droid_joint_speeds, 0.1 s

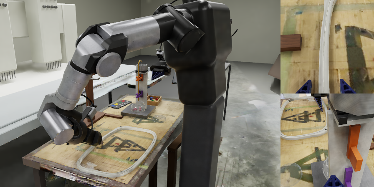R joints -34 -87 62 -101 12 -55 -33, 272 -159 171, 1 95 -31, 100 -1 1, 0. L joints -44 76 -97 -63 4 -63 58, 263 314 10, 8 -81 -57, -99 -10 0, 33. Camera -344 993 497, 49 -82 -30, -86 -52 0

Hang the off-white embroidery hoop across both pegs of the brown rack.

[0.00, 0.00, 0.00, 0.00, 0.00, 0.00, 0.00, 1.00, 0.01, 0.01, 0.00, -0.03, 0.03, 0.04, -0.01, 1.00]
